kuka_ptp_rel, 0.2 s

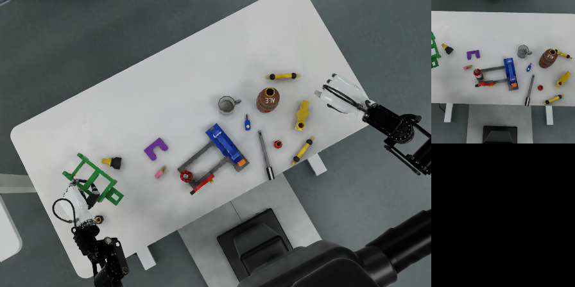R joints 36 -82 51 105 -103 18 6, 408 -352 254, 4 37 -93, 93 32 17, 28, tips -67 133 179, -67 176 195, -65 125 143, -84 131 131, -103 137 120. L joints -45 43 -25 -50 61 11 6, 555 411 85, 50 -59 -64, 83 54 15, 15, tips 39 116 195, 42 166 209, 45 124 155, 66 127 146, 87 134 139. Camera 343 54 1395, 9 -5 -99, -48 -88 0

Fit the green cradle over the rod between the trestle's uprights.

R: GRIP(34.2)
L: PTP_REL {A1 -3.33, A2 4.43, A3 1.51, A4 -13.49, A5 2.89, A6 -0.56, A7 9.13}
L: GRIP(0.0)
